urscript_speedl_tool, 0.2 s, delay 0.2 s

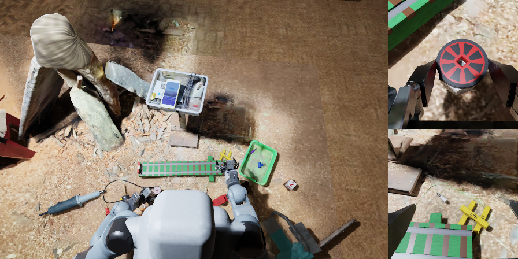R 190 1349 385, -9 59 80, 99 0 11, 101. L -250 1508 213, 51 72 47, 71 -5 -71, 56. Camera 1568, 0 92 40, 100 0 0

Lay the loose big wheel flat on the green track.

speedl(in_tool([0.000, 0.000, 0.000, 0.00, 0.00, 0.00]), a=5) # right
rq_move(0) # right
speedl(in_tool([0.113, 0.018, 0.005, 0.00, 0.00, 0.00]), a=5) # left
rq_move(217) # left
